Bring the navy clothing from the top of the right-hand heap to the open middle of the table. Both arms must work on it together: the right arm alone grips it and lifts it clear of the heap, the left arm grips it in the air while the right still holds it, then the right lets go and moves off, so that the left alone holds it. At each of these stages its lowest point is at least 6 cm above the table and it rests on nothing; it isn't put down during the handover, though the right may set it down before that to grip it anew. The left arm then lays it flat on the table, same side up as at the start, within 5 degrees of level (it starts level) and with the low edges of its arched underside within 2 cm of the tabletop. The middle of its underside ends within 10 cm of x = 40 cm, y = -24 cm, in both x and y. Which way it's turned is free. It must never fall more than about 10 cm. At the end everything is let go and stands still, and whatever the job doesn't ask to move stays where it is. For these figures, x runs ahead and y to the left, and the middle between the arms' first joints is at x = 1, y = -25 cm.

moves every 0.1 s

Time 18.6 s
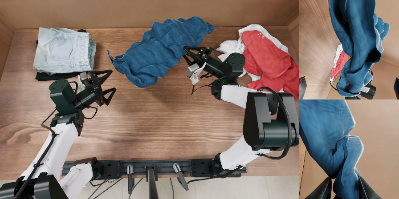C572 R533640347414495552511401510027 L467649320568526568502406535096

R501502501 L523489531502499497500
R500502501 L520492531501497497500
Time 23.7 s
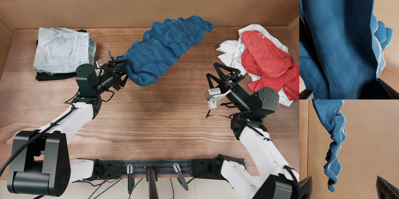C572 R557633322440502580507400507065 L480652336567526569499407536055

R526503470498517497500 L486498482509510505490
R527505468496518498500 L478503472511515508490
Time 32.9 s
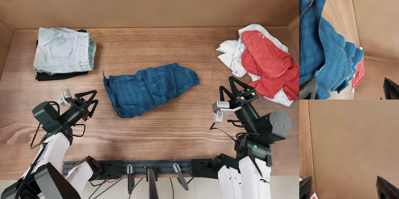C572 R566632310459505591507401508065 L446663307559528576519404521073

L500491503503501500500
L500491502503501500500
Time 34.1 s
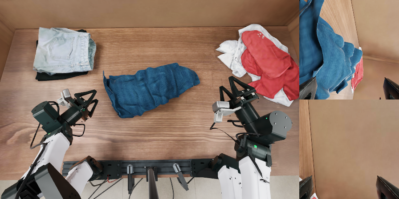C572 R566632310459505591507401508065 L446662307559528576519404521073

L500493502
L500494502
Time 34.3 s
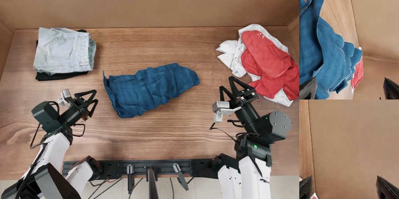C572 R566632310459505591507401508065 L446662307559528576519404521073

L500493502
L500494502
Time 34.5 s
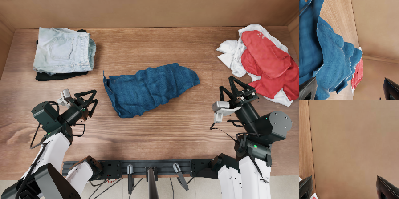C572 R566632310459505591507401508065 L446662307559528576519404521073

done
